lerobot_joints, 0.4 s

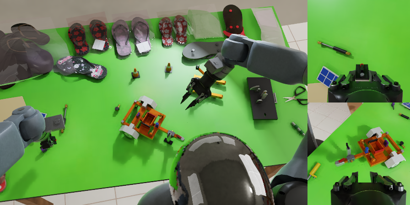R joints -142 -45 88 83 45 13 -60, 448 -109 132, -21 57 -79, 90 44 7, 28. L joints -80 -26 140 -108 -31 28 37, 415 413 100, 20 6 -98, -97 -11 -20, 32. Camera -38 104 1206, 43 -8 -90, -18 -98 0
{"right_j1.pos": -142.4, "right_j2.pos": -44.6, "right_j3.pos": 88.3, "right_j4.pos": 83.0, "right_j5.pos": 44.7, "right_j6.pos": 12.5, "right_j7.pos": -59.7, "right_grip.pos": 27, "left_j1.pos": -80.1, "left_j2.pos": -25.8, "left_j3.pos": 139.7, "left_j4.pos": -108.3, "left_j5.pos": -30.7, "left_j6.pos": 28.0, "left_j7.pos": 36.5, "left_grip.pos": 31}

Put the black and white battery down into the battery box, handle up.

{"right_j1.pos": -143.7, "right_j2.pos": -38.1, "right_j3.pos": 87.5, "right_j4.pos": 83.4, "right_j5.pos": 46.1, "right_j6.pos": 13.5, "right_j7.pos": -57.3, "right_grip.pos": 27, "left_j1.pos": -80.8, "left_j2.pos": -22.8, "left_j3.pos": 136.9, "left_j4.pos": -111.9, "left_j5.pos": -37.7, "left_j6.pos": 30.2, "left_j7.pos": 32.6, "left_grip.pos": 0}
